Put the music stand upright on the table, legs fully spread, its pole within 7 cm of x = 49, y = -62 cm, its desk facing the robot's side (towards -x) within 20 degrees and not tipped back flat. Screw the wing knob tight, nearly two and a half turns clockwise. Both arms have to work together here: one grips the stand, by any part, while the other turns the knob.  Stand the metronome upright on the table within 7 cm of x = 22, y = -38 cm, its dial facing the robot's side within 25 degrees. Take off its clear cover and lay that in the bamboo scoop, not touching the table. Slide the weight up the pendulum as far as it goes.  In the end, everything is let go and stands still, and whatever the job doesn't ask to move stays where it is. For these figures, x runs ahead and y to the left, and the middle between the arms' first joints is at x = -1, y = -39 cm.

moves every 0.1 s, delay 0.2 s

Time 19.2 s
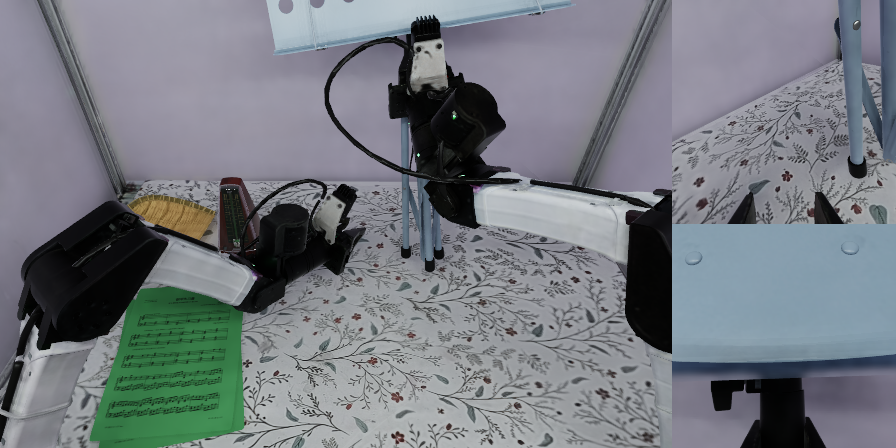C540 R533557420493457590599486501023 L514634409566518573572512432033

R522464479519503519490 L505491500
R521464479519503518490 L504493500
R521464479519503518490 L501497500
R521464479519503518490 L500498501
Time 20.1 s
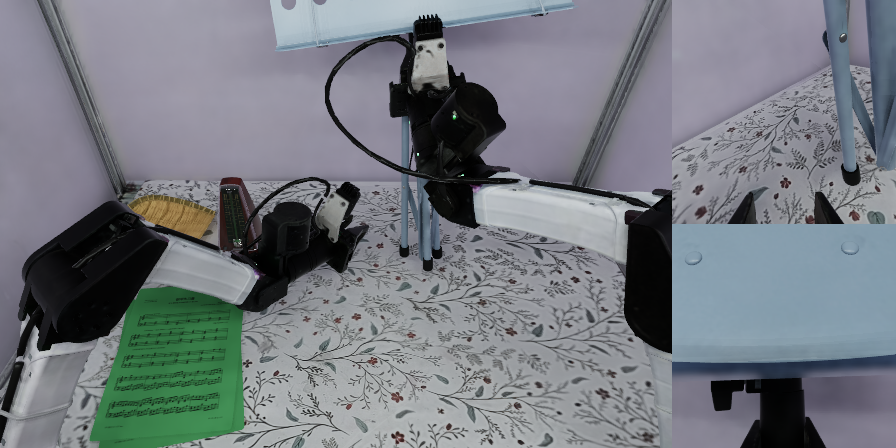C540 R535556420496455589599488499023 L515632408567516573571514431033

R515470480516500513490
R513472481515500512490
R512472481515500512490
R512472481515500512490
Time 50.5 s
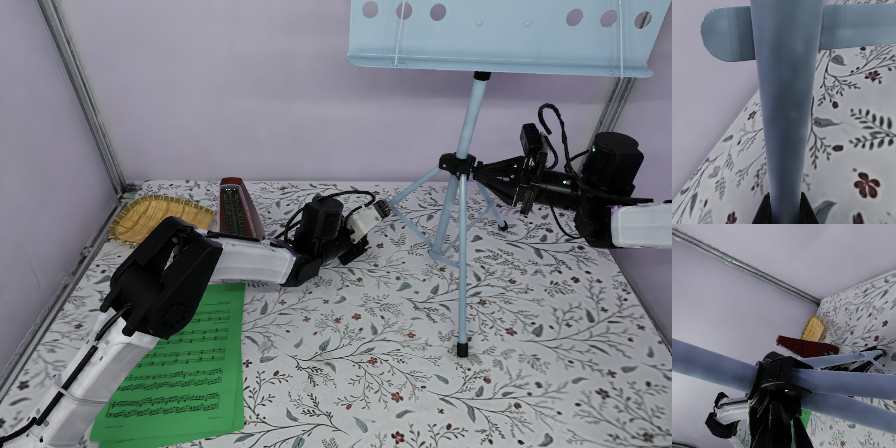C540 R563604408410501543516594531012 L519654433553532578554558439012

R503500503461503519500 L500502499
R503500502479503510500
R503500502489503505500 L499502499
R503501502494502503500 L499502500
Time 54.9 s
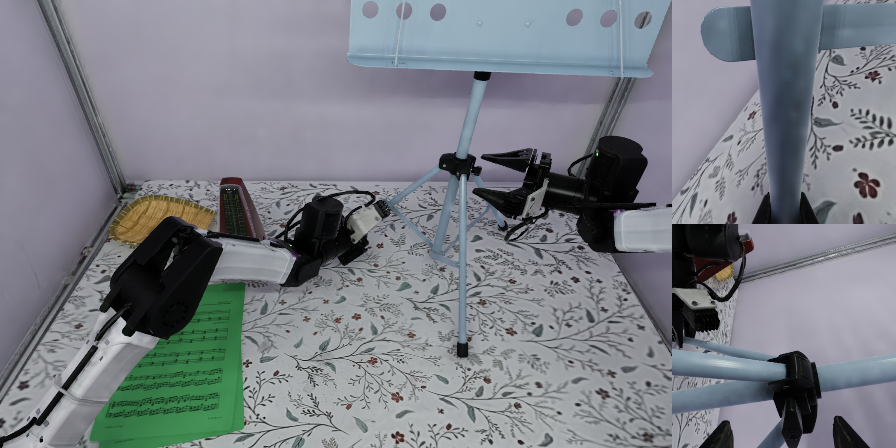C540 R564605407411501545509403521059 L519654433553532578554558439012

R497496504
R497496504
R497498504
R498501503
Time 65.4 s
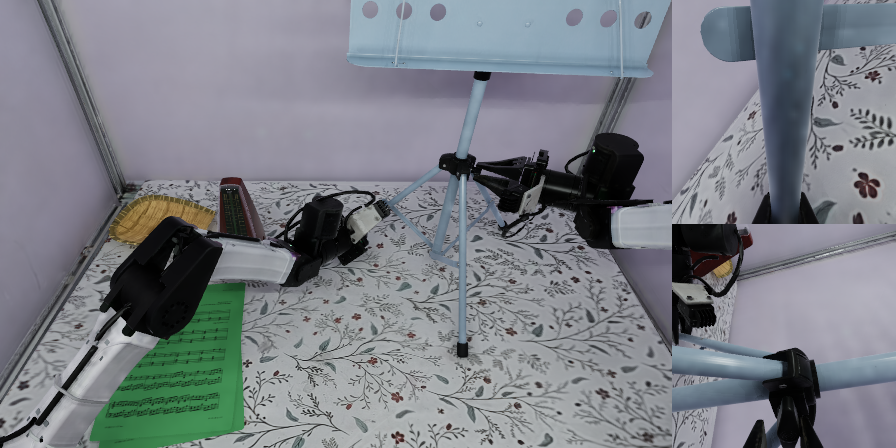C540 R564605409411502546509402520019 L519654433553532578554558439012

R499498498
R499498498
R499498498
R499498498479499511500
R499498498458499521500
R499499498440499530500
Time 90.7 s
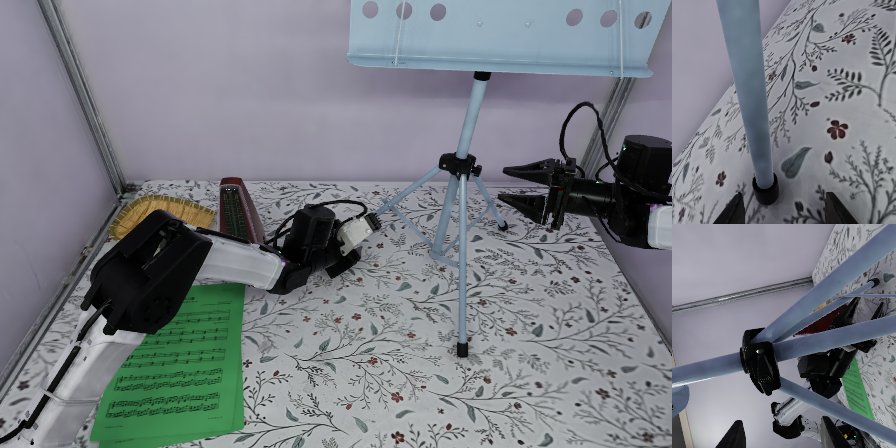C540 R573606401411510544502598482045 L513657426551540576551557435045

R506499492522499482500 L491433489511495488500
R507499493522500481500 L487435483510492485500
R507499493522500481500 L484433479509489482500
R507498494523501481500 L480431473509486479500
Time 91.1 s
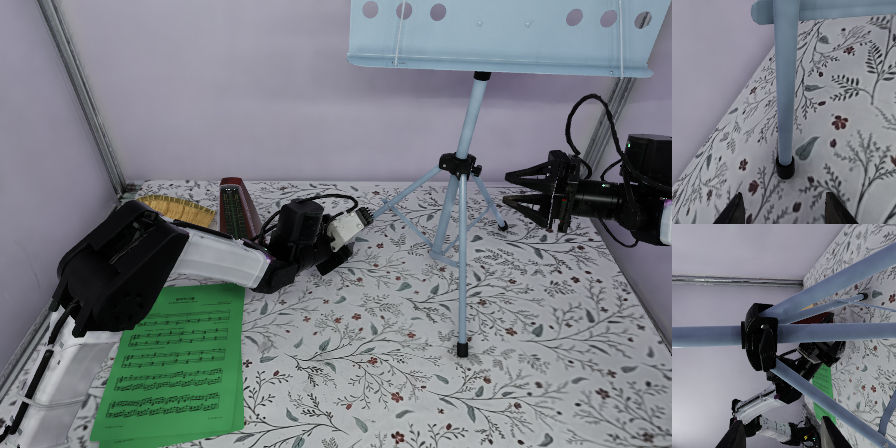C540 R573605397411515544518598502045 L508649420551539577552557437045

R507496494523500481500 L477429470509484476500
R507497494523500481500 L474429469508481474500
R507499493522500481500 L472431469508480473500
R507500493522501481500 L471436469506479473500
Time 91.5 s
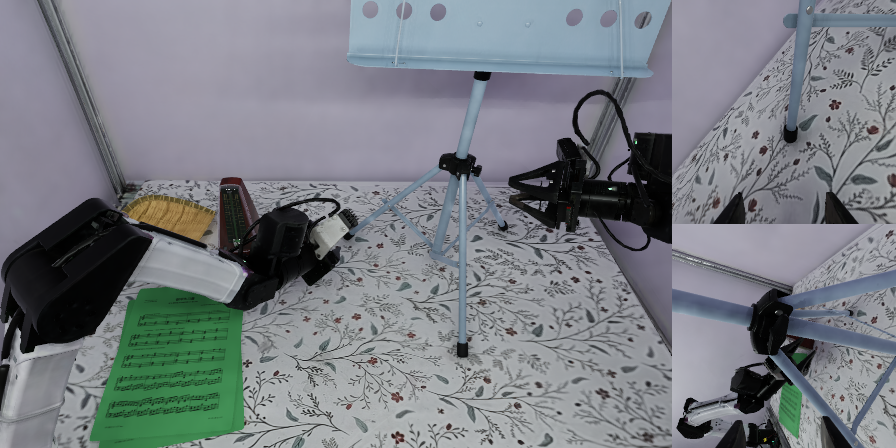C540 R574604394414520547534592522045 L500642408546537581561553441045

R507501492522501481500 L469443467505479474500
R507503492521501481500 L467449470504478475500
R506503492521500481500 L465455472503478476500
R506504493521500481500 L462461481502477477500
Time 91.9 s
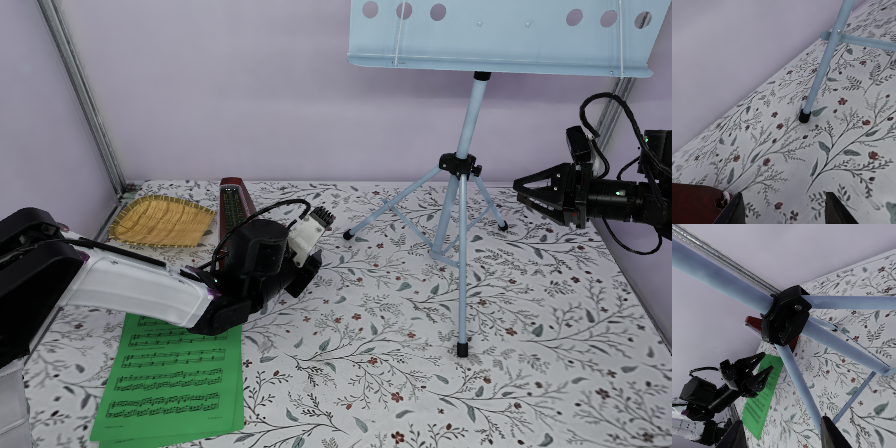C540 R575602391417524551548578541045 L491633395537532587576543452045

R505504493520500481500 L459468487501476478500
R505504493520500481500 L456474497500476479500
R505502493521500481500 L455479504499476479500
R505502493521500481500 L454482510499476479500
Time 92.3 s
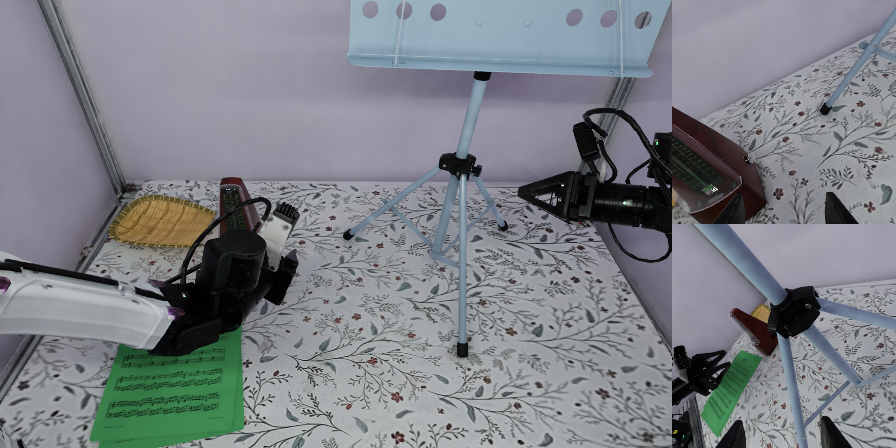C540 R576601387421526556559559555045 L479626387526529592589530466045

R505502493521500481500 L453483514499475479500
R505502494521500481500 L450484516499474480500
R505502494521500481500 L450484516499474480500
R504501495521499481500 L465483512501481484500
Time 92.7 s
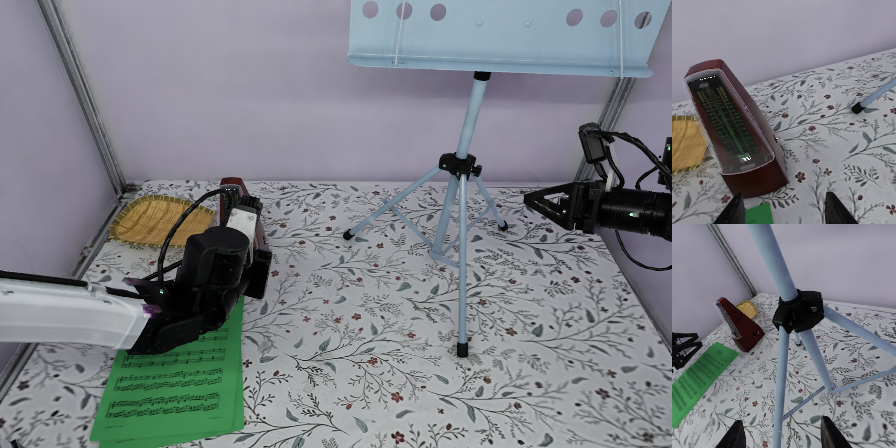C540 R578600384426527561567536565045 L467625388512532594597516482045

R503499495522499481500 L479482509504486488500
R502499498517499485500 L493480507506492491500
R501500501511500490500 L497479507507494492500
R499500504507500494500 L498478507507495493500
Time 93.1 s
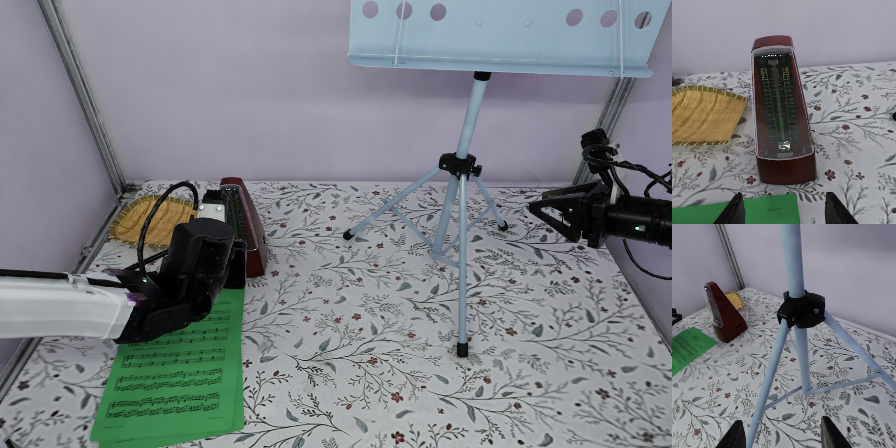C540 R579600381430528566571512570045 L457626390500536593600508497045

R499502505504500497500 L499478507507495493500
R498502504503500498500 L499478507507495494500
R498501504 L499478507507495494500
R498500504 L499478507507495494500
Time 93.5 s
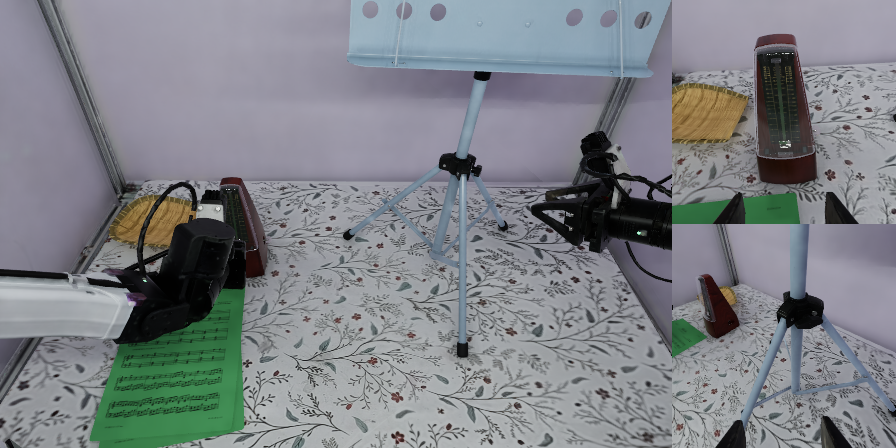C540 R579600380432527568571504570045 L457627390499536593600507498045

R498500504 L499478507507495494500
R498500504 L499477507507496493500
R498500504 L499477508507496493500
R498500503 L500477508507496493500
R498500503 L501477507507496494500
R498501503 L501477507507496494500
R498501503 L501477507507496494500
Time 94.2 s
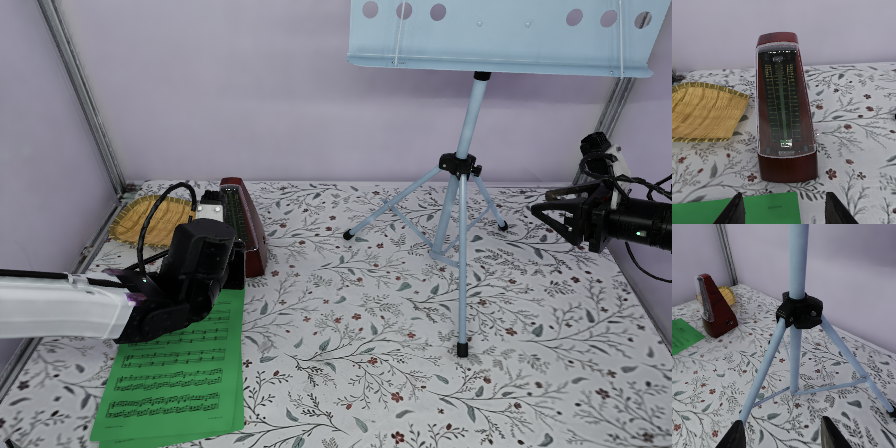C540 R579600381432527568571503570045 L456627390499537593600507498045

R498501503 L500476508508496493500
R498501503 L500476508508496493500
R498501503 L500476508508496493500
R498501503 L501476508508496493500
R498501503 L501476508508496493500
R498501503 L501476508508496493500
R499501503 L501476508508496493500
R500502502 L501476508508496493500
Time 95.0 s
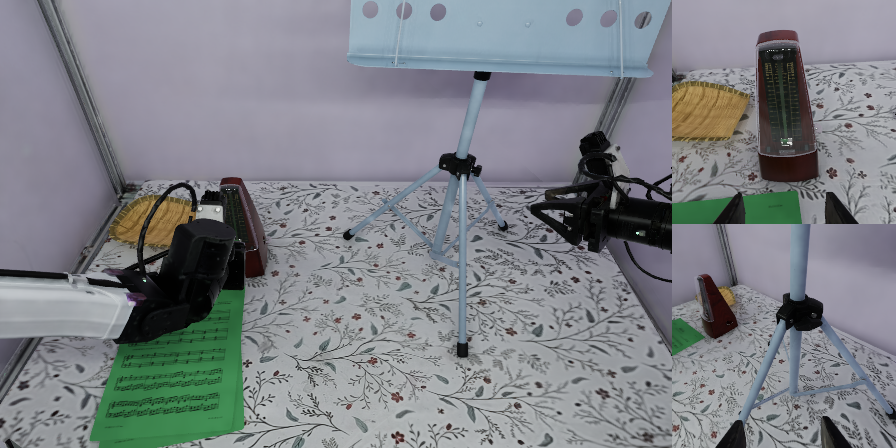C540 R579600381432527568571502570045 L456627390499537593600507498045

R500502502 L501477507507496494500
R500503502 L502479507507497494500
R500503502 L502482506505498495500
R500503502 L502487504504499497500
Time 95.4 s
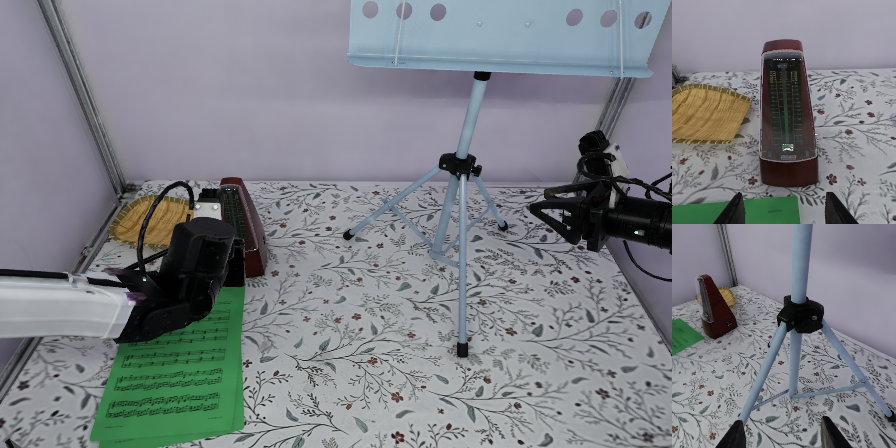C540 R579599381432526568571501570045 L456625391498534594600505501045

R500503502 L502489503503499497500
R500503502 L502489503503499498500
R500503502 L502489503503500498500
L502489503503500498500
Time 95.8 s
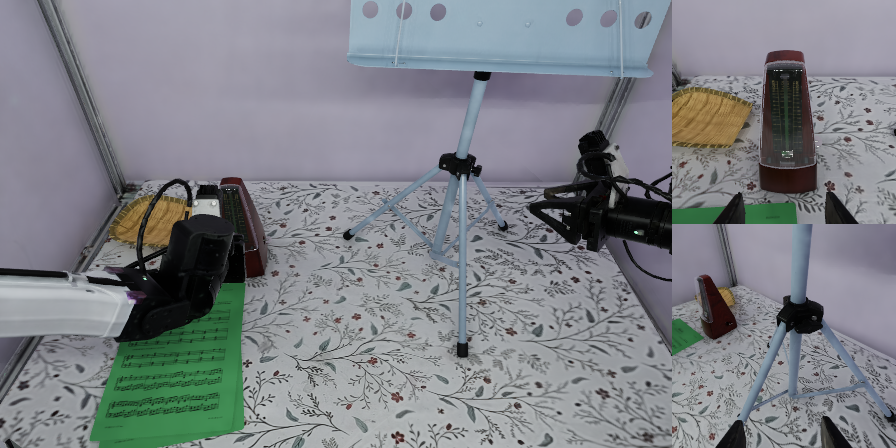C540 R579599381432527568571501570045 L456624391497533594600503502045

L502490503502500498500
L502490503
L502491503
L502490503
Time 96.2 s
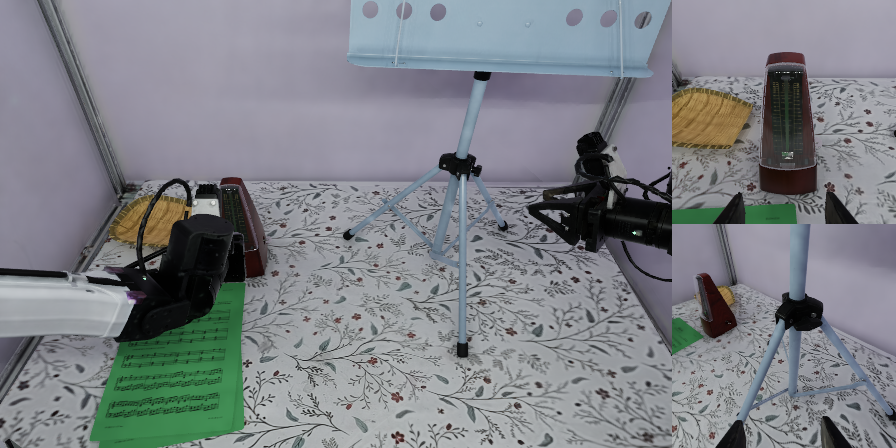C540 R579600381432527568571502570045 L456624391497532595600503502045

L502493515502500498540
L501495528502500498540
L501498540502500498528
L504505546
L507510543499504501500
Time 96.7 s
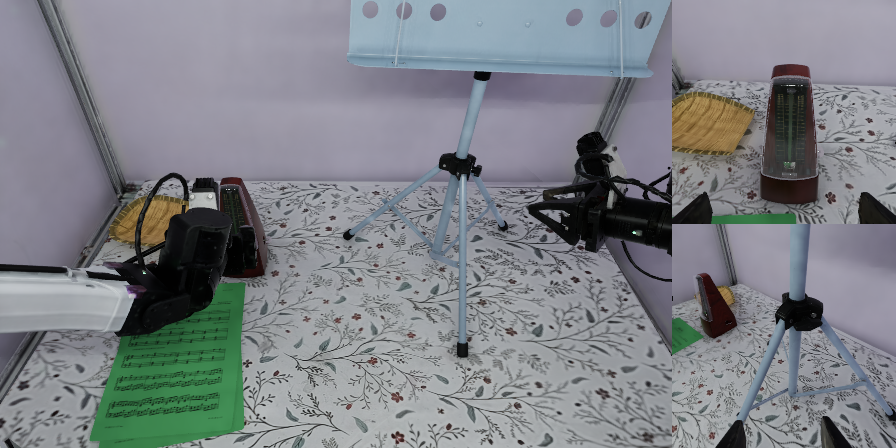C540 R579600381432527568571502570045 L455622393496531595600501504084

L509508540499505502500
L509505536500506502500
L509504533500505501500
L508504523500505501500
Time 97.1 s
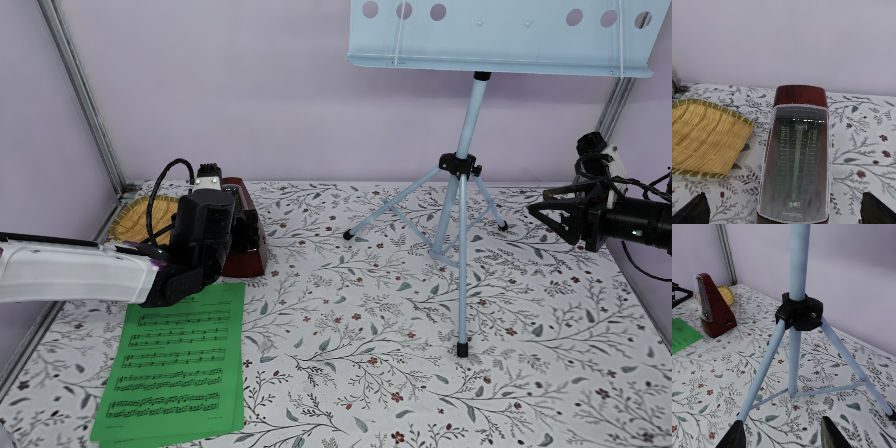C540 R579600381432527568571502570045 L454624406493531595600500507087

L508505521500505502500
L507505519500505502500
L507505521500504502500
L506505517500504502500
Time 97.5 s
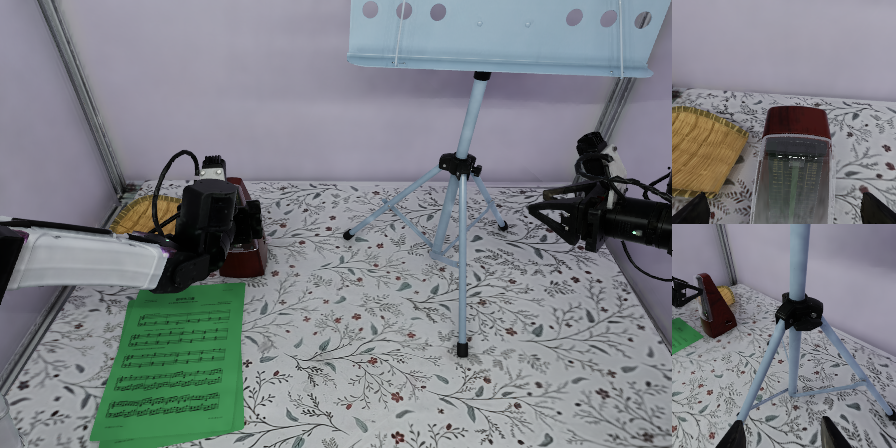C540 R579600381432527568571502570045 L455624413495531595600499506087

L506504514500504502500
L506504513500504502500
L506504515500504501500
L506504517500504501500
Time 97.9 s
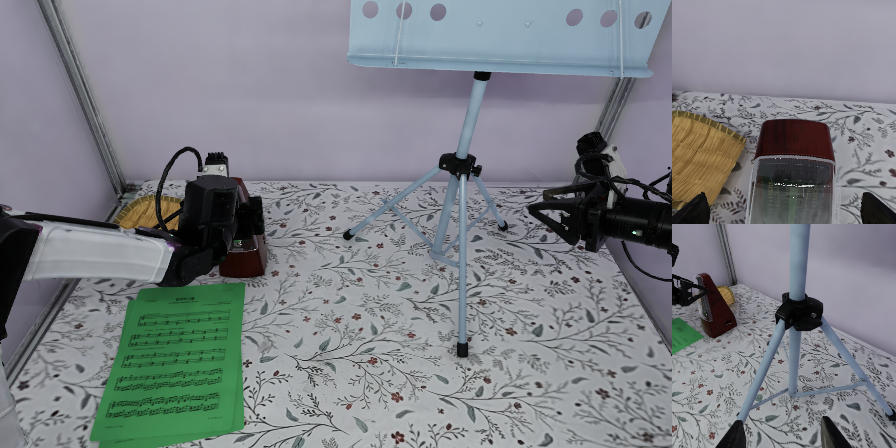C540 R579600381432527568571502570045 L455625417495531595600500506087

L505506516499504502500
L506505513499503502500
L506505510499503502500
L506505507499503502500
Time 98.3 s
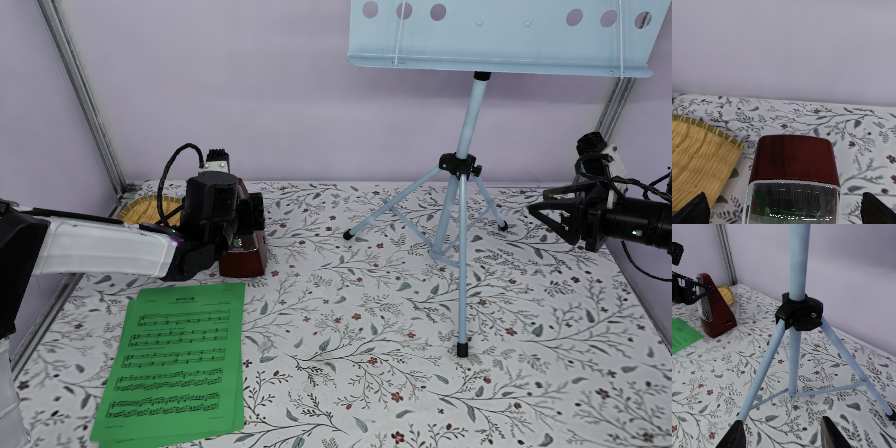C540 R579600381432527568571502570045 L455625420495530595600499505087

L505506506499503502500
L505507505499504502500
L505507505499504502500
L505507505499504502500
L505507505499503502500
L504507505499503502500
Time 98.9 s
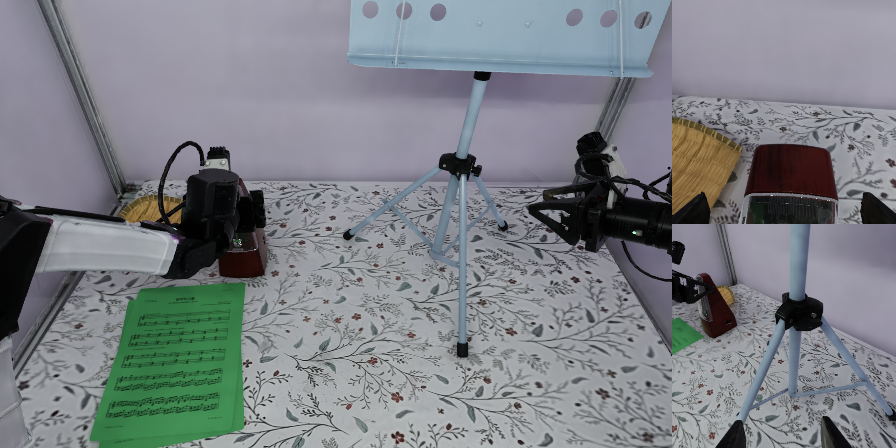C540 R579600381432527568571502570045 L455625420495530595600499505087

L504506505499503502500
L503503505
L503502504
L503502504
